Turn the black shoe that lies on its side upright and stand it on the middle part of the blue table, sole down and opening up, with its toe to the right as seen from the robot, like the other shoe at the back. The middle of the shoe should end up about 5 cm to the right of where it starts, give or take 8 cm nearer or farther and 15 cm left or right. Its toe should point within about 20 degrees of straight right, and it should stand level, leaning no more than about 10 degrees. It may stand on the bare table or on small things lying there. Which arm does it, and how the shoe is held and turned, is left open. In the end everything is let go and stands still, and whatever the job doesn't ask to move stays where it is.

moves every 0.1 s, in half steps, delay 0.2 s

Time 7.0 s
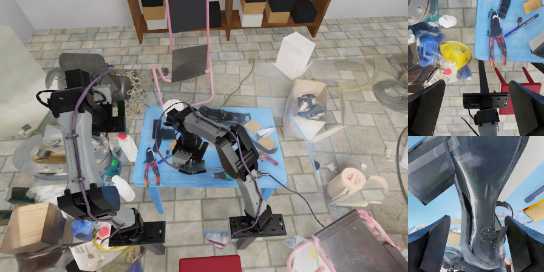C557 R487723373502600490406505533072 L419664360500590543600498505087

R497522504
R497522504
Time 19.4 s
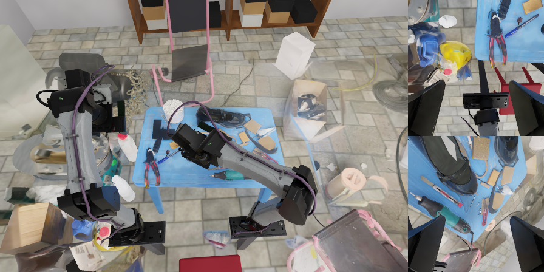C557 R506686359504574567546439564086 L419664360500590543600498505087

R505496493
R505496493
R505496493
R505496495
R503496496
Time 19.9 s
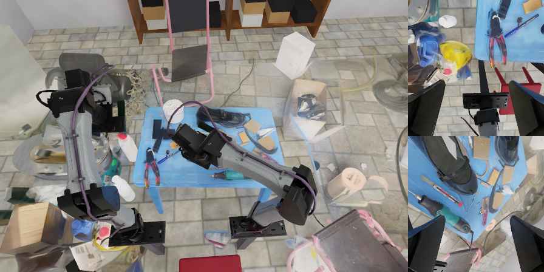C557 R507686359504574567546439565086 L419664360500590543600498505087

hold
hold
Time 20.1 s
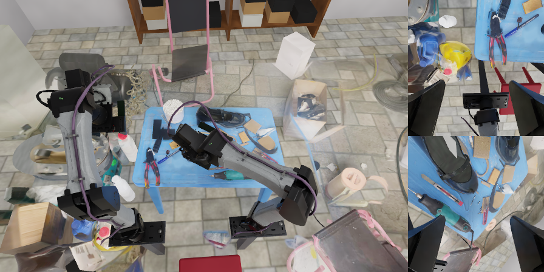C557 R507685358504574567546439565086 L419664360500590543600498505087

hold
hold
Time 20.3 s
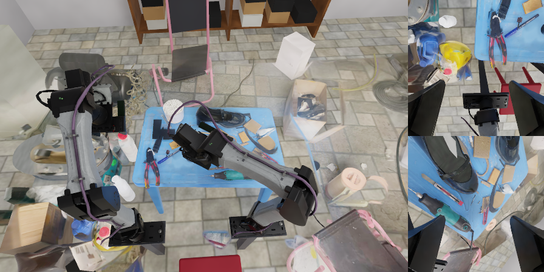C557 R507685358504574567546440565086 L419664360500590543600498505087

hold
hold
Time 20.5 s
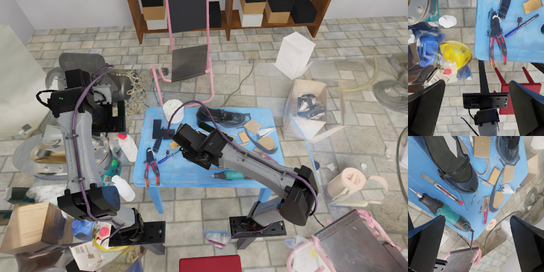C557 R507685358504575567546440565086 L419664360500590543600498505087

hold
hold
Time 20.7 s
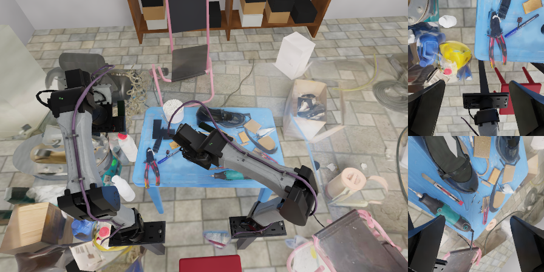C557 R507685358504575567546440565086 L419664360500590543600498505087

hold
hold
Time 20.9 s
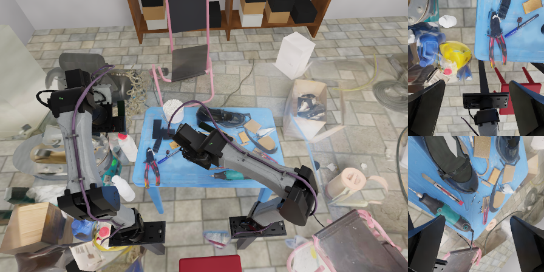C557 R507685358504575567546440565086 L419664360500590543600498505087

hold
hold
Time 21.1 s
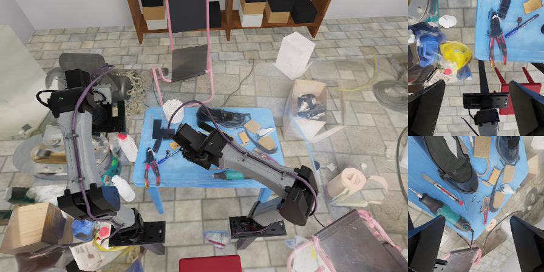C557 R507685358504575567546440565086 L419664360500590543600498505087

hold
hold
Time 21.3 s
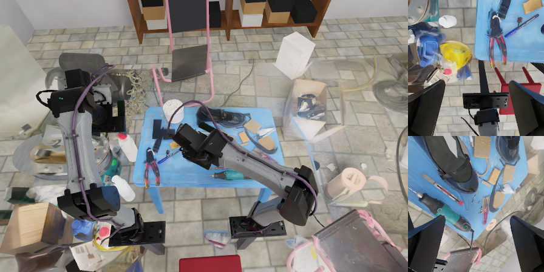C557 R507685358504575567546440565086 L419664360500590543600498505087

done
